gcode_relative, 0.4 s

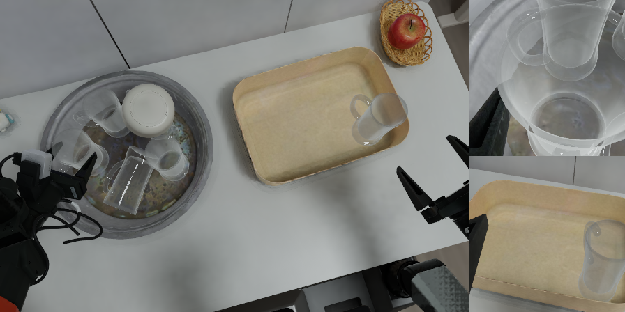R 218 -293 287, 96 24 -14, 24 -97 0, 92. L 431 284 128, 76 -48 -44, -53 -85 0, 69. Camera 166 31 839, 24 -7 -97, -27 -96 0

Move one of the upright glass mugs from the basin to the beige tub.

T2 G91 G1 X-16.2 Y-21.0 Z47.8 A1.8 B-1.5 C-1.0 S28.1
